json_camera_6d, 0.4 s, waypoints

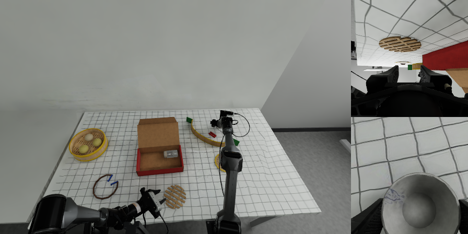R 321 57 1135, 8 14 99, 98 14 -10, 70. L -72 393 766, 69 -2 73, -59 -60 54, 43. Camera 910, 2 -68 -73
{"right": {"position": [0.321, 0.057, 1.135], "rotation": [0.151, -0.980, 0.128, 0.985, 0.138, -0.105], "gripper": 0.070}, "left": {"position": [-0.072, 0.393, 0.766], "rotation": [-0.425, 0.799, 0.426, -0.589, -0.602, 0.540], "gripper": 0.043}}

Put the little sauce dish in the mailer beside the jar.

{"right": {"position": [0.218, 0.086, 1.023], "rotation": [0.173, -0.948, 0.266, 0.983, 0.148, -0.111], "gripper": 0.045}, "left": {"position": [-0.072, 0.393, 0.766], "rotation": [-0.426, 0.799, 0.426, -0.589, -0.602, 0.540], "gripper": 0.044}}
